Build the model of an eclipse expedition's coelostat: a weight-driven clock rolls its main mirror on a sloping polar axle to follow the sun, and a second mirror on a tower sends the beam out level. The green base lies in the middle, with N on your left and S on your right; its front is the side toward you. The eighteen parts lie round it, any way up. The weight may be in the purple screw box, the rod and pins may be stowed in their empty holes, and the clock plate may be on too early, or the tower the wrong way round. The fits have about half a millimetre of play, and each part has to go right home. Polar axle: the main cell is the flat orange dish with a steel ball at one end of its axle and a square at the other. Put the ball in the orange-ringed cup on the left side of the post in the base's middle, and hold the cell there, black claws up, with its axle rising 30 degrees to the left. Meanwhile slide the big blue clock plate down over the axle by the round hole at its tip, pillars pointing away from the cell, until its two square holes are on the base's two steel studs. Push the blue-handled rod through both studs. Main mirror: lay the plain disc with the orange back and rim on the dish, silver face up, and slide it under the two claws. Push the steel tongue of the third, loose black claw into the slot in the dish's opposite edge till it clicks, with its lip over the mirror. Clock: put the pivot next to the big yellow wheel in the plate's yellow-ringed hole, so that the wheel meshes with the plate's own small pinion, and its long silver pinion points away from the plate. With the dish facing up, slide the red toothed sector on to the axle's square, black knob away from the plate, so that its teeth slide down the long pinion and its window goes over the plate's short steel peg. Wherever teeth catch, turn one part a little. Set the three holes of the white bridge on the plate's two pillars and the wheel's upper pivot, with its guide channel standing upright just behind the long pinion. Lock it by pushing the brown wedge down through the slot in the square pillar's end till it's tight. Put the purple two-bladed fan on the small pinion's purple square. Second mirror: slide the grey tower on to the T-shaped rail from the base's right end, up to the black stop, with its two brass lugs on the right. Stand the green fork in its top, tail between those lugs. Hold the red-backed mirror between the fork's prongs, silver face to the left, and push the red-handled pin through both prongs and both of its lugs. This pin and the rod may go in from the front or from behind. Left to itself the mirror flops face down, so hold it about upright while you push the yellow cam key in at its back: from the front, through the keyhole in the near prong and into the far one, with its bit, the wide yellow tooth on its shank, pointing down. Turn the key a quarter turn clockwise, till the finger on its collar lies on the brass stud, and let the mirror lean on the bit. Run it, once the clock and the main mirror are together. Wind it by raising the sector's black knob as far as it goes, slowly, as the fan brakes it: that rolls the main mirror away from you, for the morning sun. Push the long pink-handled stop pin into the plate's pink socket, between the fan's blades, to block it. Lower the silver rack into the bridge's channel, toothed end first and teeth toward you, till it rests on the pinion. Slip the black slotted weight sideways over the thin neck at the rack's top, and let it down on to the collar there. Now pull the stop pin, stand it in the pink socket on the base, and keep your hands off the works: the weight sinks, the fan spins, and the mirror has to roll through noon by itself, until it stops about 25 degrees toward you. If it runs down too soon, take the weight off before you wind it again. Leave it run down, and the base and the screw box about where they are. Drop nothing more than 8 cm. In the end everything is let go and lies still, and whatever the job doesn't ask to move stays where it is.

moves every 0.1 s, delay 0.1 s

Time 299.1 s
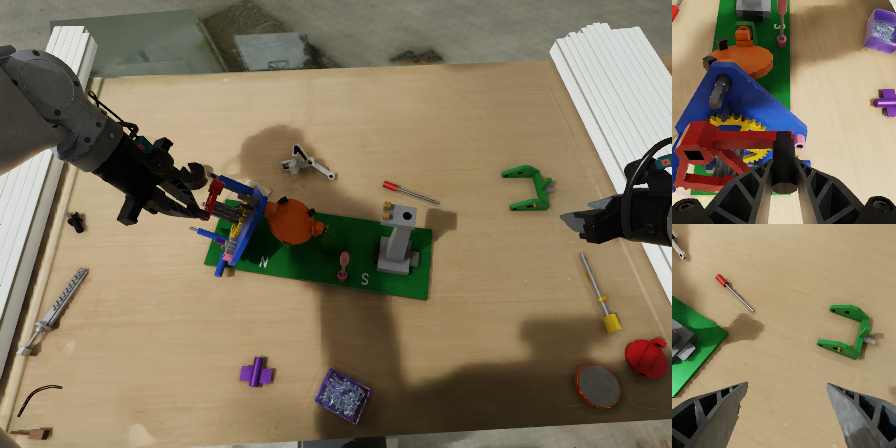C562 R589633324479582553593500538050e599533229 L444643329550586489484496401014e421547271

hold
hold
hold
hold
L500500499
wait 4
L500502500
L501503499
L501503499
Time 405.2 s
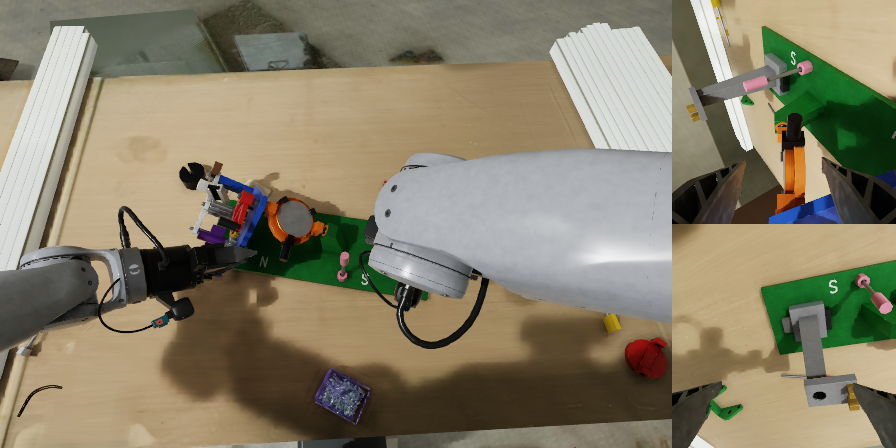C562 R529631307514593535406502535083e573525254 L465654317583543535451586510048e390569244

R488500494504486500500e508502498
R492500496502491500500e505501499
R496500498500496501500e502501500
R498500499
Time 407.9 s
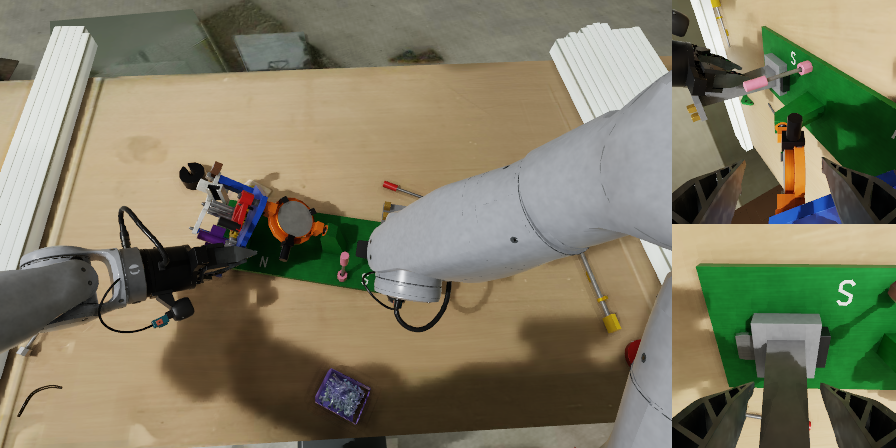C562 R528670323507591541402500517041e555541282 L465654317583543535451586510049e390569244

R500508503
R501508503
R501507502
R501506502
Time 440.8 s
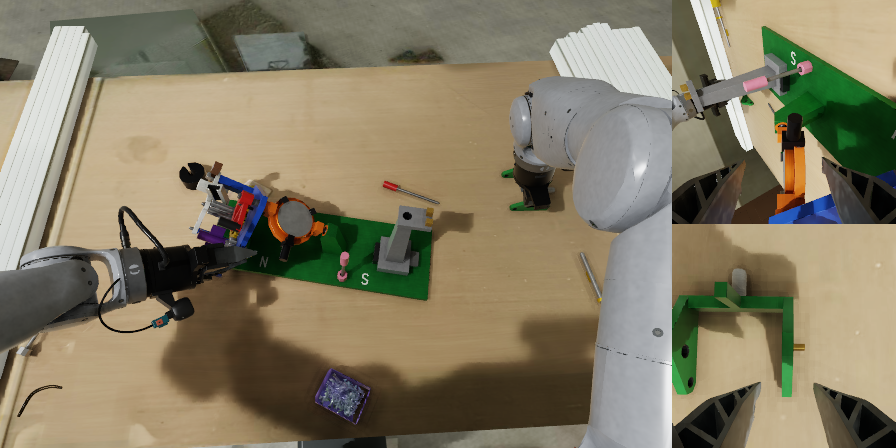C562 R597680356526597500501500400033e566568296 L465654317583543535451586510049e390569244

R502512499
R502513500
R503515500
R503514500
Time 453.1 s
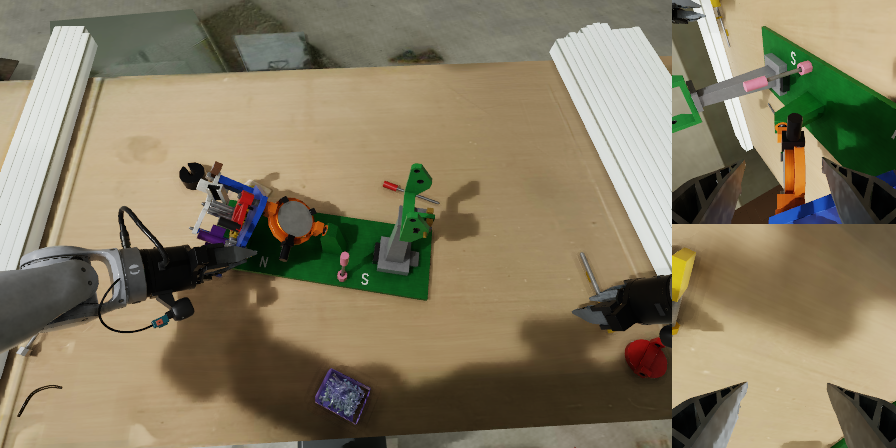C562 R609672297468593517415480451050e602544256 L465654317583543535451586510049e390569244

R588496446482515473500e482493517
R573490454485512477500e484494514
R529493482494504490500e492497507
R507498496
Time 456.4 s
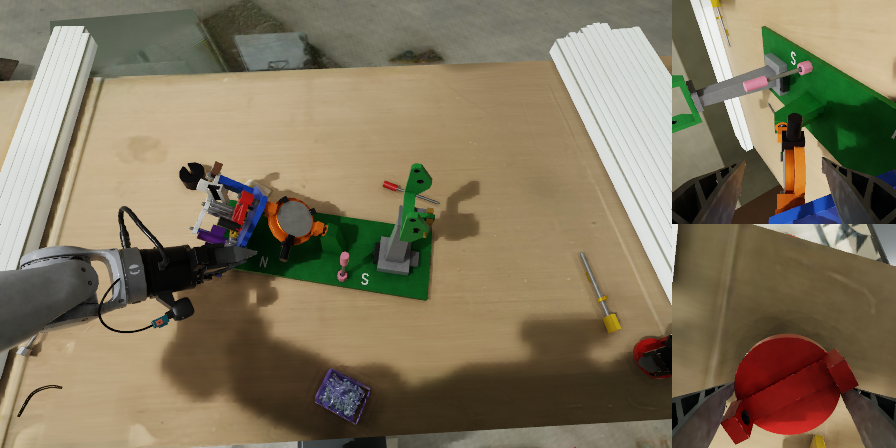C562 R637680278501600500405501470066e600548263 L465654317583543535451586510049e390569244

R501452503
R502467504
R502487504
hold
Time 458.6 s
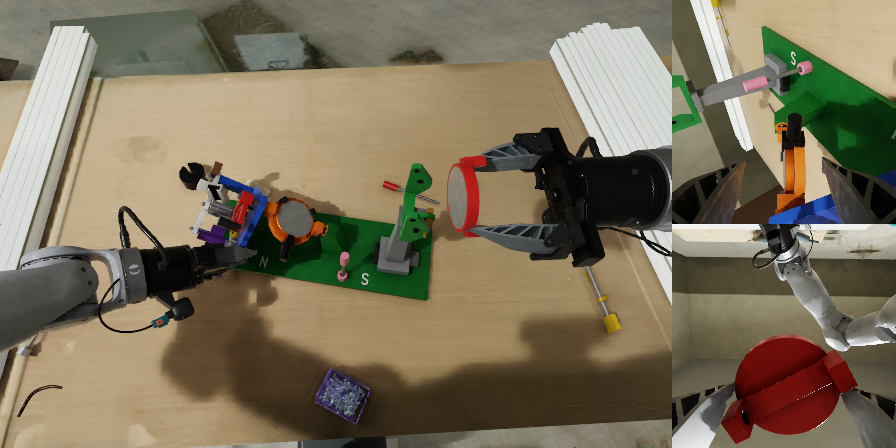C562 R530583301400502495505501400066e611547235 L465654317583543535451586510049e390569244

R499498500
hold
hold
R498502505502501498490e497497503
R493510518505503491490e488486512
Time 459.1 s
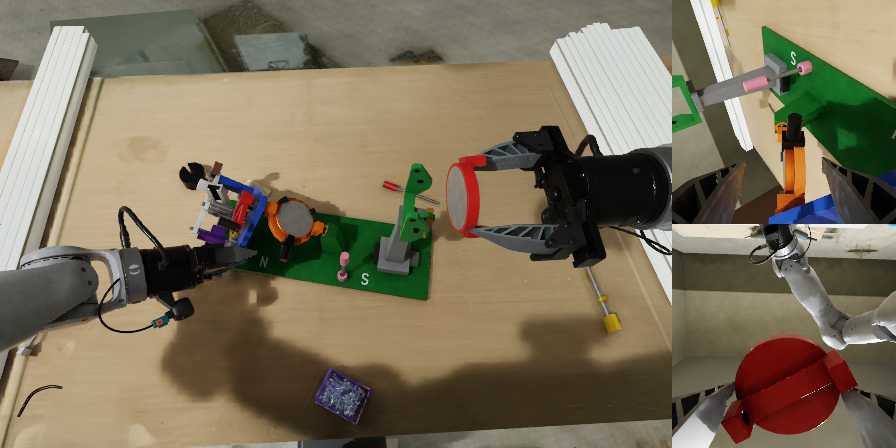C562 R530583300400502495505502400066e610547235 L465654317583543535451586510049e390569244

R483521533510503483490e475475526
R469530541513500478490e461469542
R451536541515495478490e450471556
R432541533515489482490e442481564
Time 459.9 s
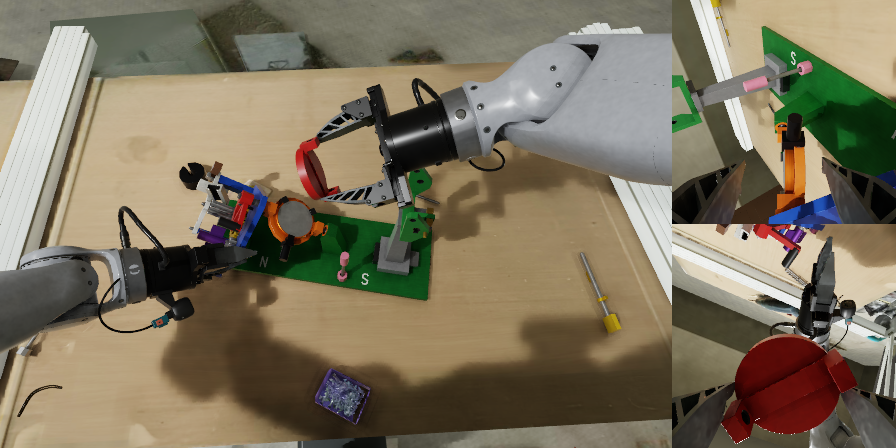C562 R490604320409539488527534410066e580536268 L465654317583543535451586510049e390569244

R478511493500495501490e486506514
R494503498
hold
hold
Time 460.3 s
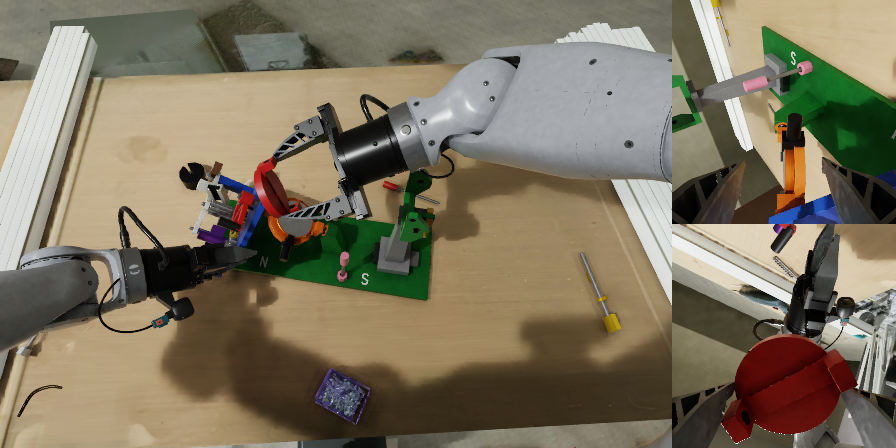C562 R481608318409538481533535412066e573538275 L465654317583543535451586510049e390569244

hold
L501499500500501499500e500501501
L506495499500502496500e499504502
L511491499501504493500e499508504
L516487499501506489500e498512506
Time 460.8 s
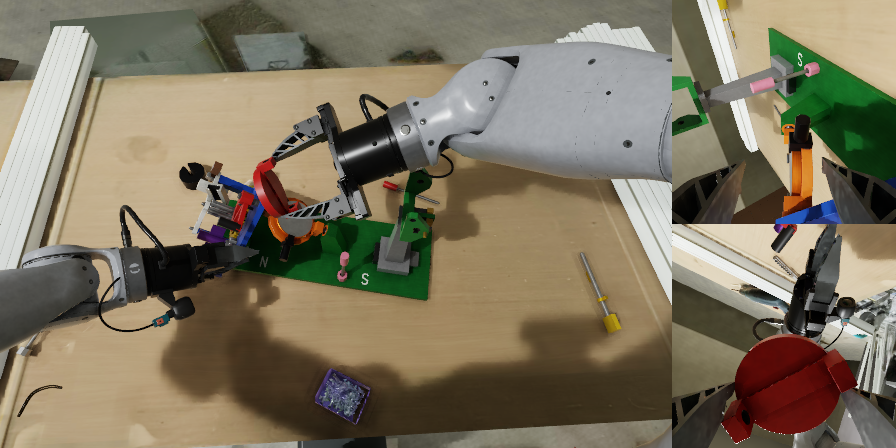C562 R481608318409538481533535412066e573538275 L467652317585540534454588511049e389570244

L517483499501506486500e498516507
L516479498501506484500e498519505
L514475497501507483500e497521504
L509473498501506481500e497523503
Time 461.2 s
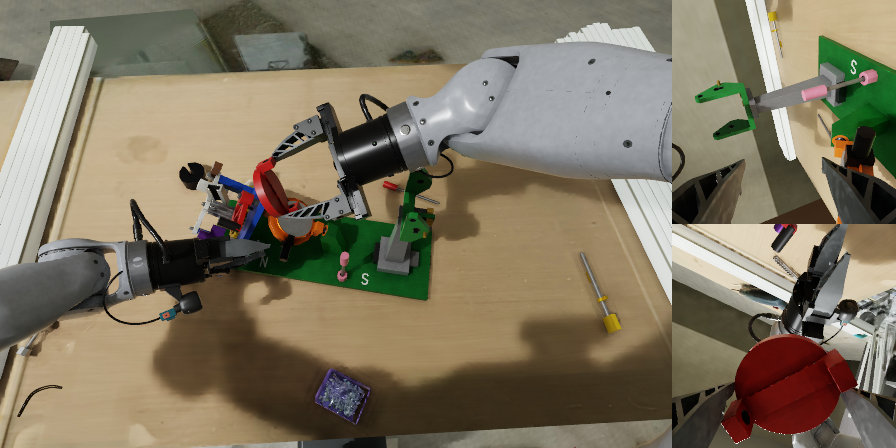C562 R480608318409538481533535412066e573538275 L474643316595520525475595516049e389576246

L502471500502505480500e497524501
L495472500501504480500e497523499
L488472501501502481500e498522496
L482475501500501482500e497520494
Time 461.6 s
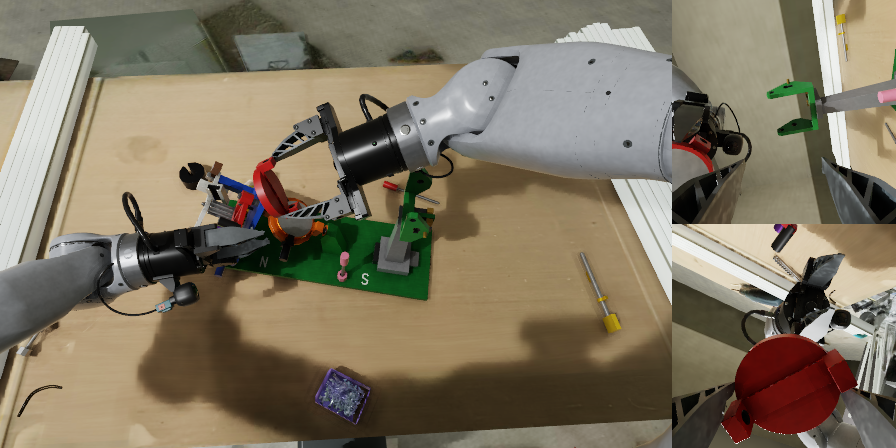C562 R480608318409538481533535412066e573538275 L475630315598492518505598520049e388585247

L478476501500500483500e498518493
L476480501501499485500e498515492
L476483501501499488500e498512492
L478488501500499490500e499510493
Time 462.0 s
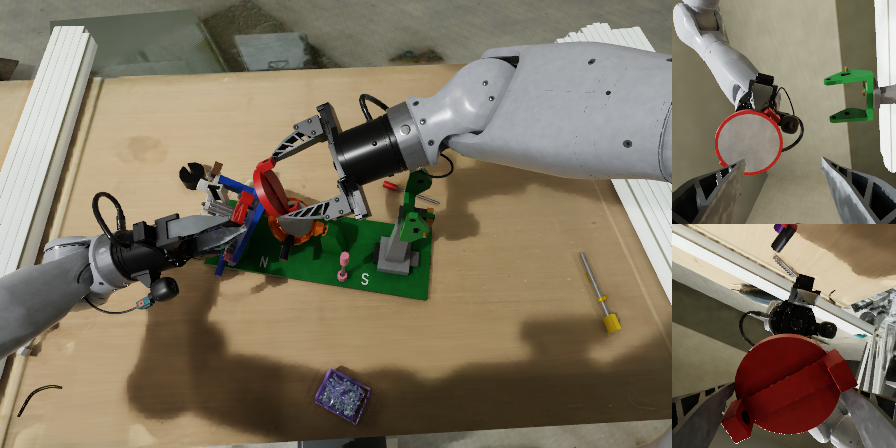C562 R480608318409538481533535412066e573538275 L466620315593469517528594521049e387592244

L482491500500499493500e499507494
L489496500500499496500e499503496
L495498500e500501498
hold
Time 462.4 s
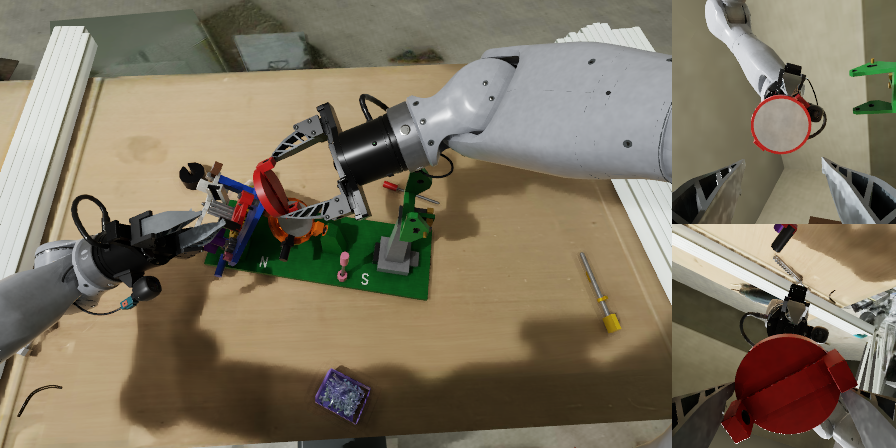C562 R480608318409538481533535412066e573538275 L460616316590461518536591521049e387594243

hold
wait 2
L506498502e500501500
L518493505e500504500
L528487505e501506500
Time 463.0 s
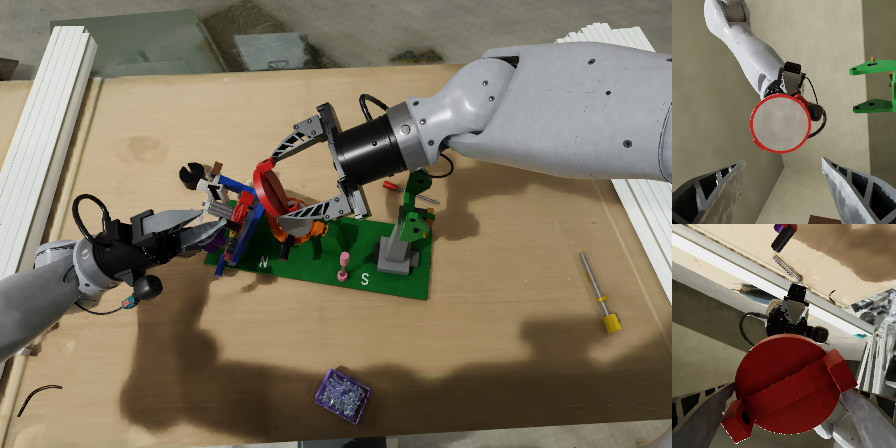C562 R480608318409538481533535412066e573538275 L462616316590461519535591521049e387595243

L525488503e501506500
L512494500e500503500
L503499500
hold
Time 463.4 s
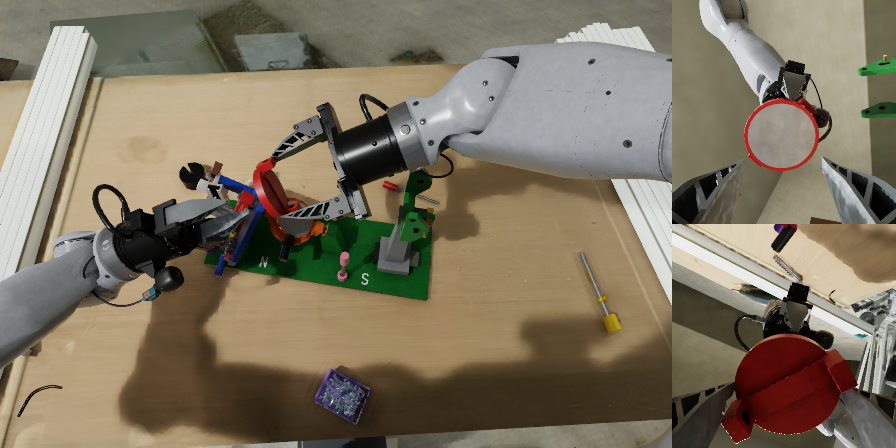C562 R480608318409538481533535412066e573538275 L469613317590460518536591521049e387597243

hold
hold
L505498501499500500514
L509496501499500500514
L511494501500500500522
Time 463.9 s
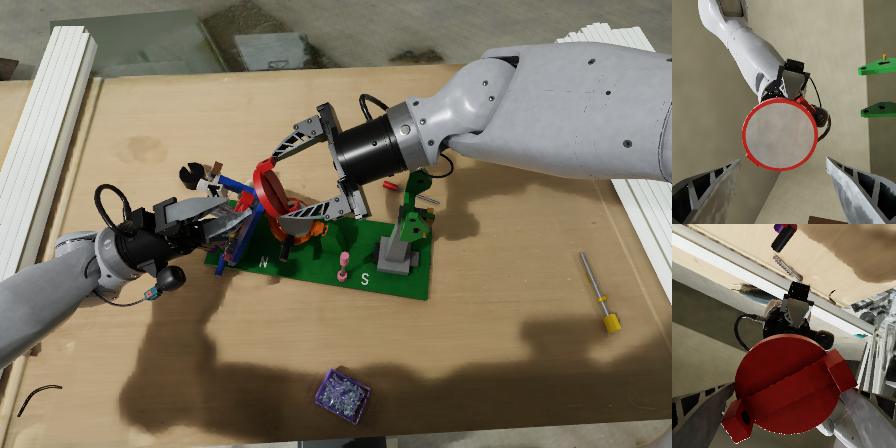C562 R480608318409538481533535412066e573538275 L470612318590461519535591521058e387597243

L511493501501500500515
L507495501501500500508
L506496501500500500506
L507496501500500500506
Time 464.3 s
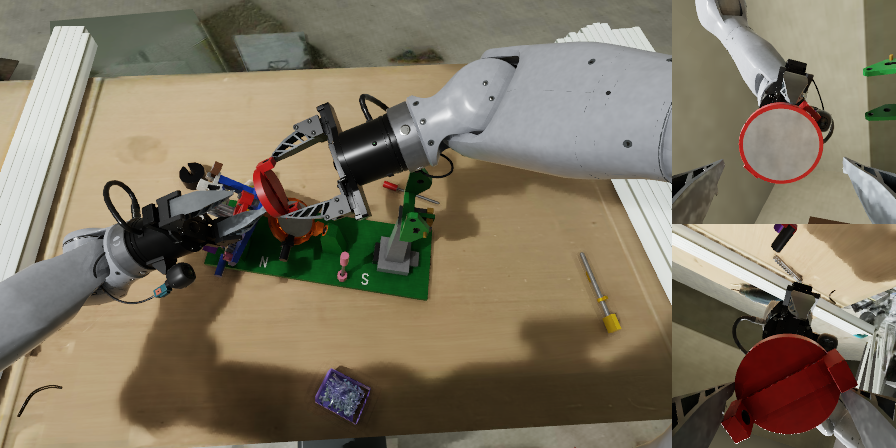C562 R480608318409538481533535412066e573538275 L473611318590461519535591521077e387597243

L507495500
L506496501
L506496501
L507496501
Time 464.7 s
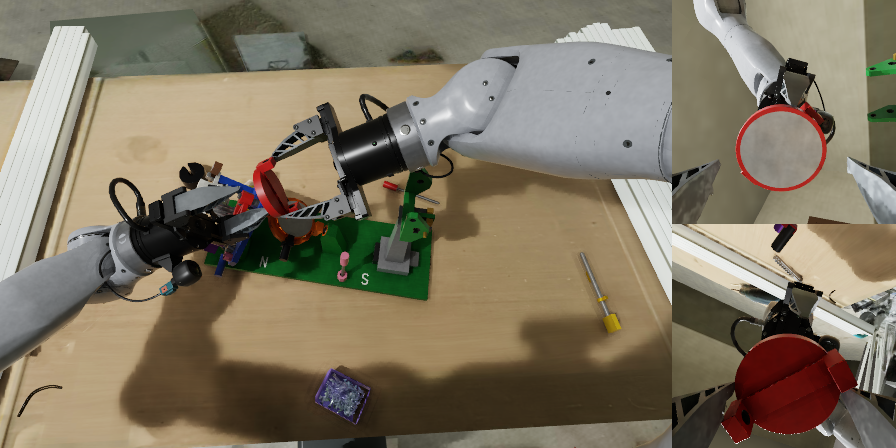C562 R480608318409538481533535412066e573538275 L476610319590461519535591521081e387597244

L506496501
L505496501
L505497501
L505497500
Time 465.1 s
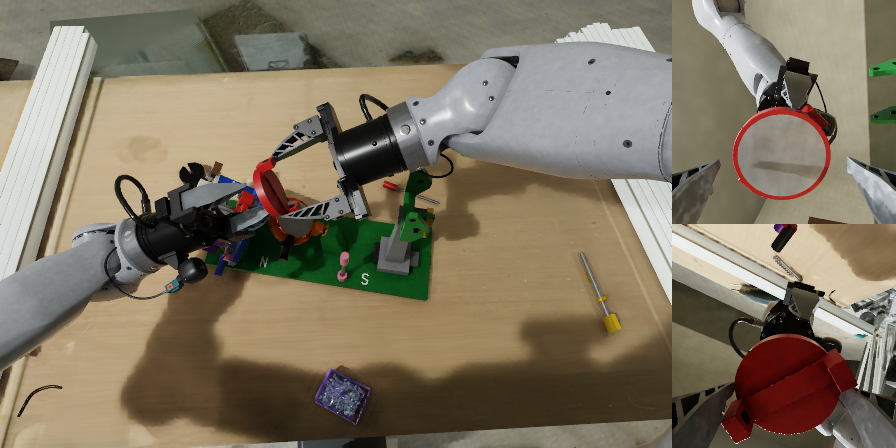C562 R480608318409538481533535412066e573538275 L478609319590461519535591521081e387597245

L504497500
L504497501
L504497501
L503498500
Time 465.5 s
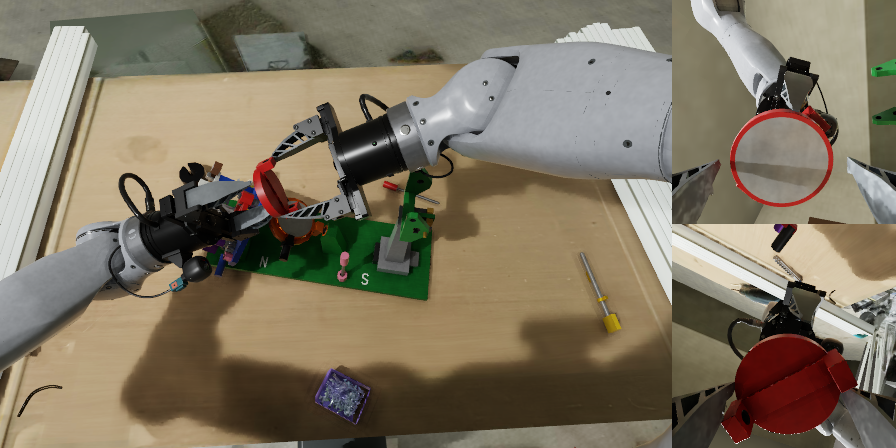C562 R480608318409538481533535412066e573538275 L479608319590461519535591521081e388597245

L502498500
L503498501
L504497501
L504497500
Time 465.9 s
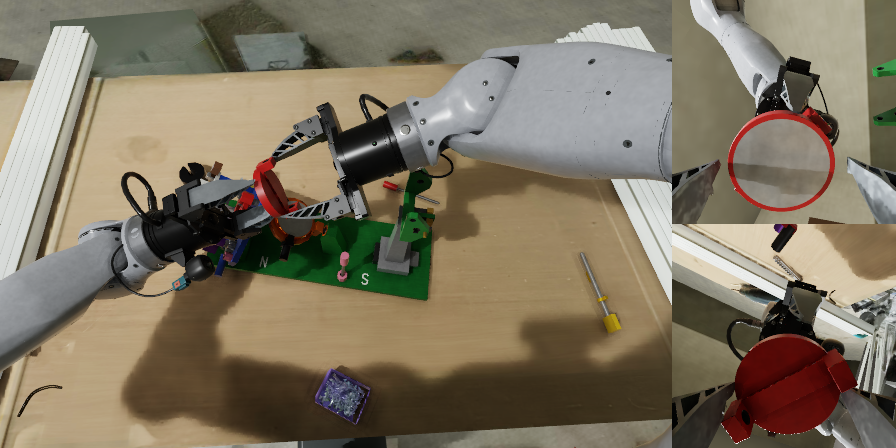C562 R480608318409538481533535412066e573538275 L480608320590461519535591521081e388597246

L504497500
L504497501
L504497501
L503498500
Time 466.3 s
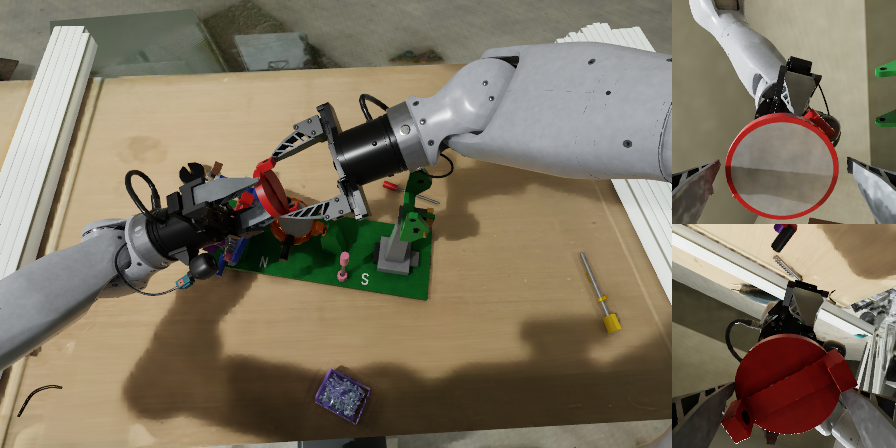C562 R480608318409538481533535412066e573538275 L482607320590461519535591521081e388597246

L501499500500500500460
L500499500500500500460
L500499500500500500460
L501499500500500500460
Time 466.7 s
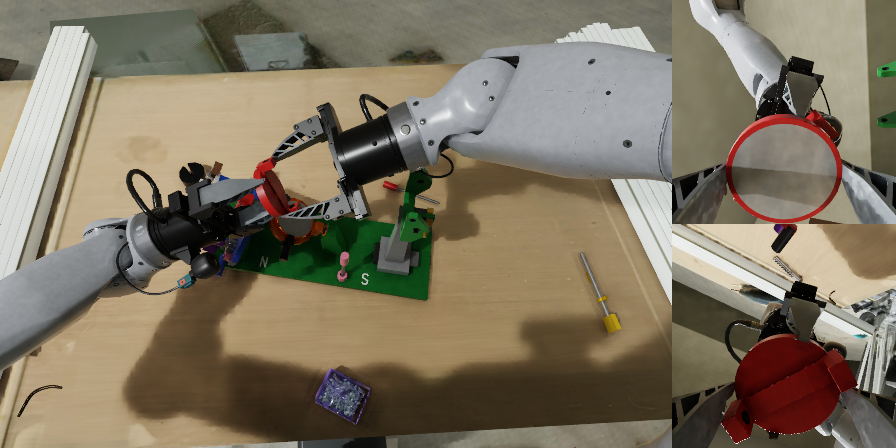C562 R481608318409538481533535412066e573538275 L482607320590461519535591521065e388597246

L501499500500500500460
L500500500500500500460
hold
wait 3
R500500500500500500516
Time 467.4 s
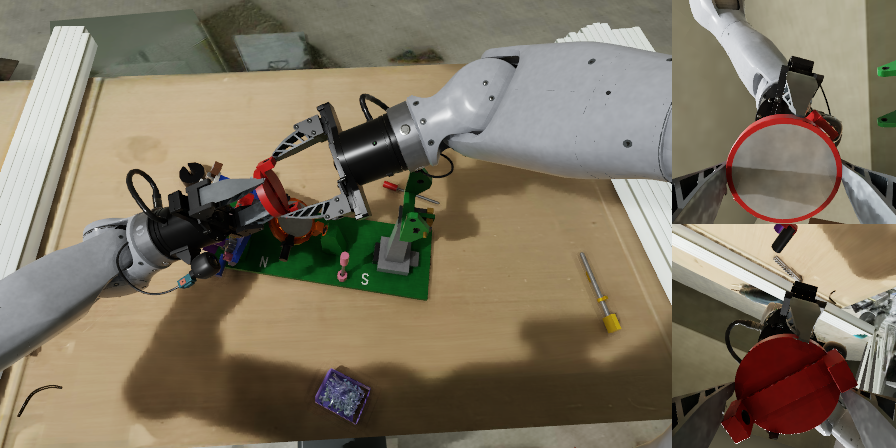C562 R481608318409538481533535412066e573538275 L482607320590461519535591521065e388597246

R500500500500500500516
R505498501500500500514
R511496503e518506498
R510496504e519507499
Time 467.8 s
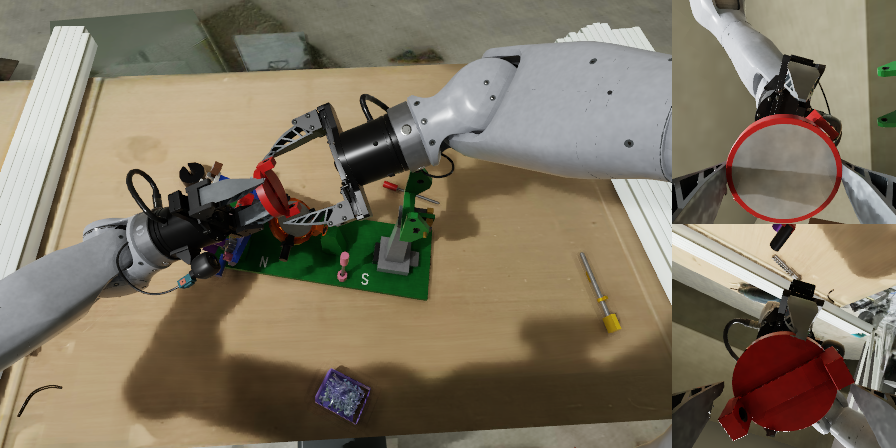C562 R481608318410538481534535413080e574538275 L482607320590461519535591521065e388597246

R510494504
R511496503
R510497504
R514492505
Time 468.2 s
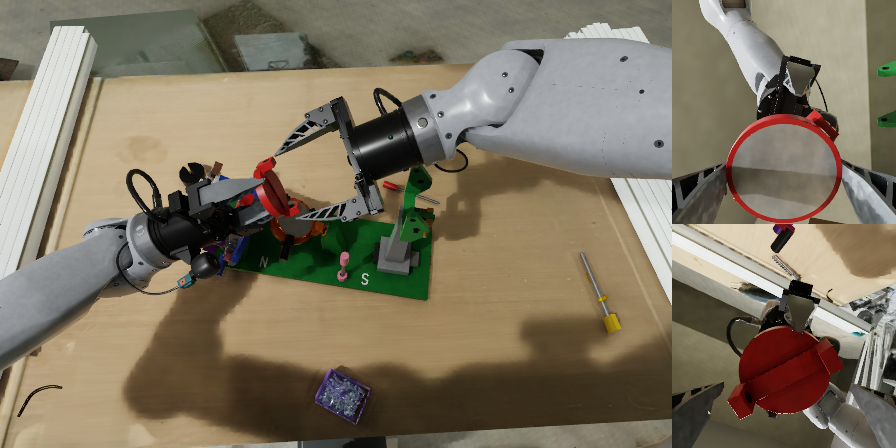C562 R485606318409538480533535413080e579540274 L482607320590461519535591521065e388597246

R519486505e519503491
R521482508e521504490
R521480507
R513487505
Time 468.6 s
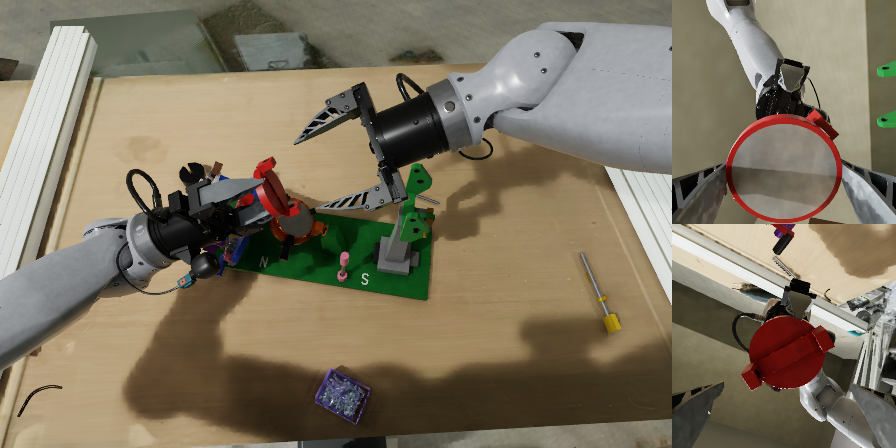C562 R492601320410538480534535413080e585541271 L482607320590461519535591521065e388597246

R505494504
R502500501
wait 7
R509502500501500498500e504500496
R532505500503501493500e516500485
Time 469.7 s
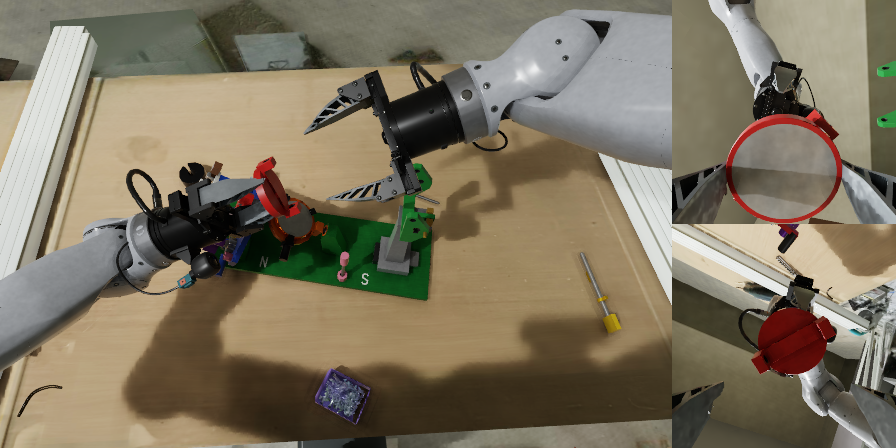C562 R495599321410538481533535413080e588541269 L482607320590461519535591521065e388597246

R561508498505502488500e532502471
R582510495506503485500e543508459
R590514490505504484500e548517454
R586518484503505485500e546525454
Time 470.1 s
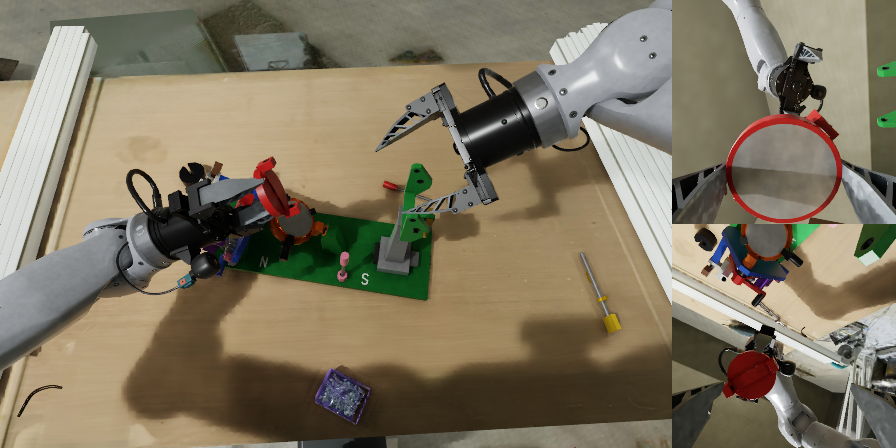C562 R521605318420558485539533414080e599543258 L482607320590461519535591521065e388597246

R571519482501504488500e539529459
R551516484500502492500e529528470
R529510490500501496500e518520482
R511503496e508510491
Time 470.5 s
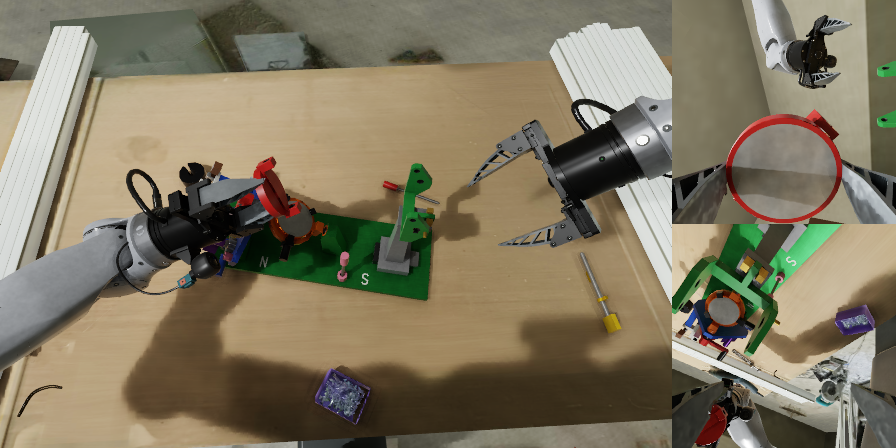C562 R547614311431571488541526413080e613552245 L482607320590461519535591521065e388597246

hold
hold
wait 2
R503500502501502501500e502503497
R511500507501506501500e506508493
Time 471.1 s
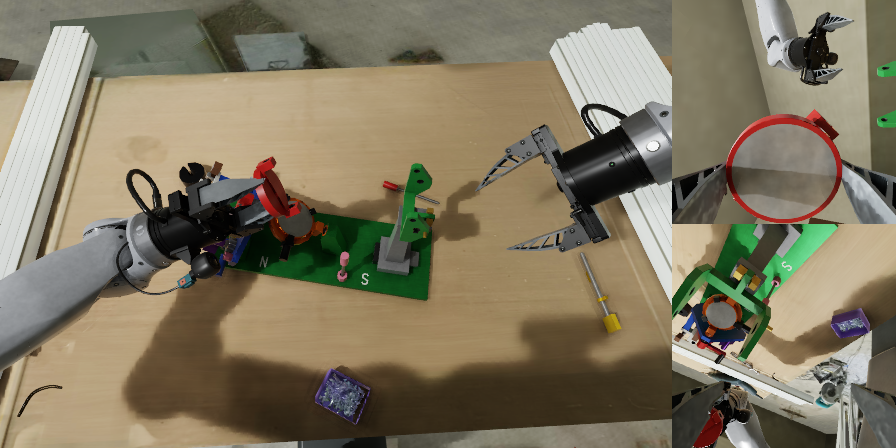C562 R549614311431572489541526413080e615555242 L482607320590461519535591521065e388597246

R522502515501512502500e510515489
R533504522500517503500e513522486
R542508526499522504500e516531484
R546514528498525506500e517540484
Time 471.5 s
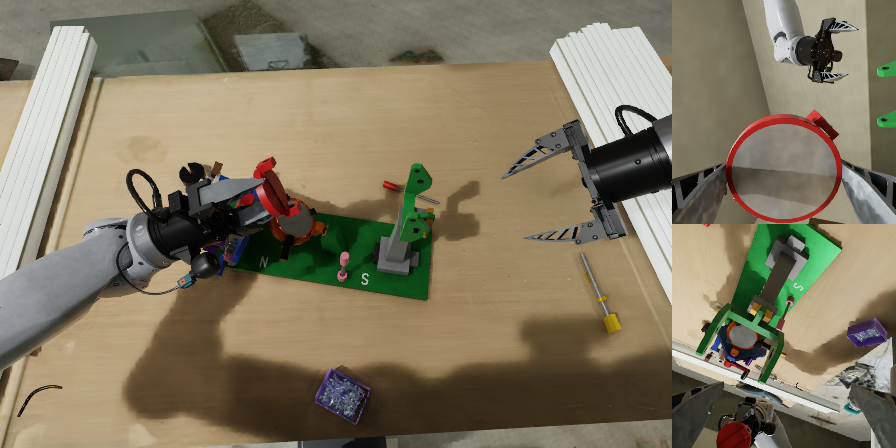C562 R560616317429571502523526406080e618562238 L482607320590461519535591521065e388597246

R546522528497526508500e516548487
R541533529494525510500e513555494
R530543530492523511500e508560503
R515553530489521510500e502562513
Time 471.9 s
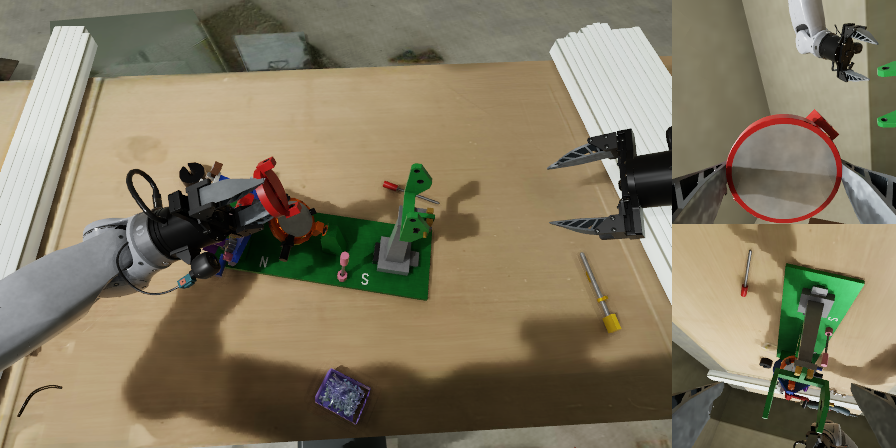C562 R578628328428565523487519403080e623580235 L482607320590461519535591521065e388597246

R495559531486517509500e495562524
R475559534485512507500e487558536
R457557536486507504500e480550547
R444551536486503500500e473539554
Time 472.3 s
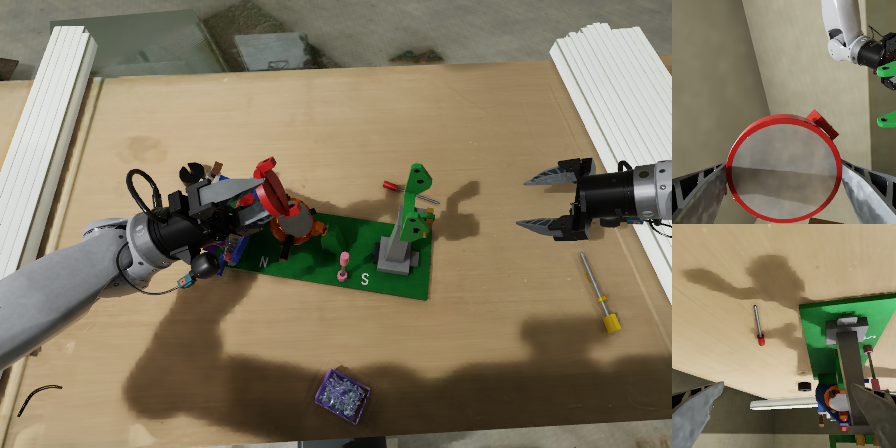C562 R577654339429565525463496407080e621602245 L482607320590461519535591521065e388597246

R436543534487499495500e467527559
R433532534490496490500e462516561
R436521533493495486500e458504559
R444511532496495483500e458494554
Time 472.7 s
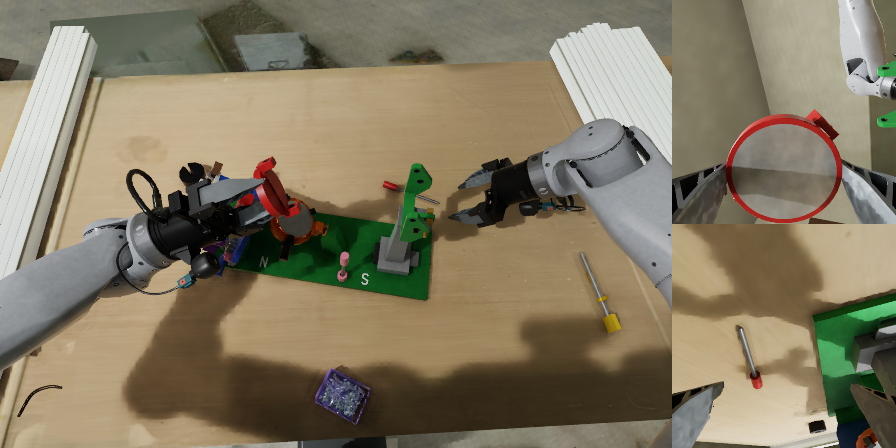C562 R555672351437577512461483409080e608612266 L482607320590461519535591521065e388597246

R454503530499496482500e458487548
R463495529501497481500e461482540
R473491526503497482500e465480533
R480488523504497485500e471481524
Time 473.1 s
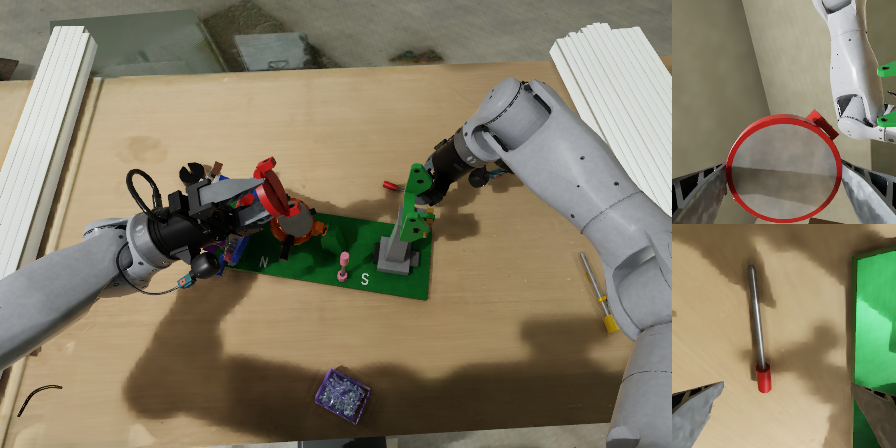C562 R539675362459591507461490408080e593608284 L482607320590461519535591521065e388597246

R489489518504499488500e479485516
R493492511503500493500e487491509
R497496505e495496503
hold
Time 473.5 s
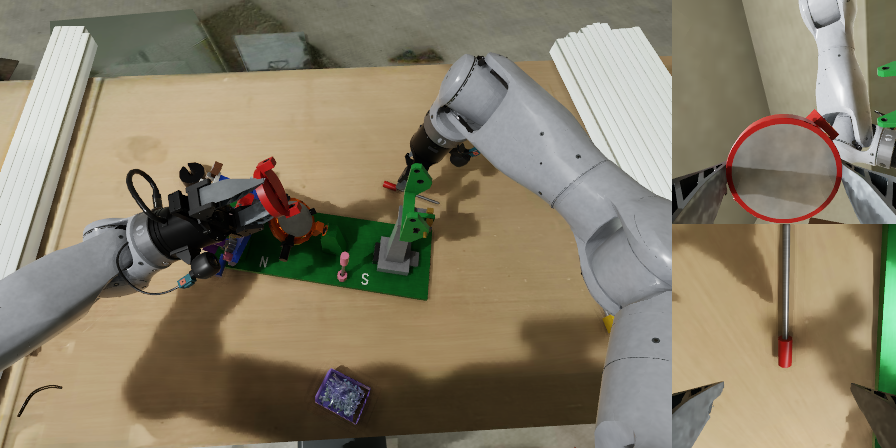C562 R535671368472595511462499407080e586603290 L482607320590461519535591521065e388597246

R502501501
hold
hold
R499506501500500500484
R498512501500500500484
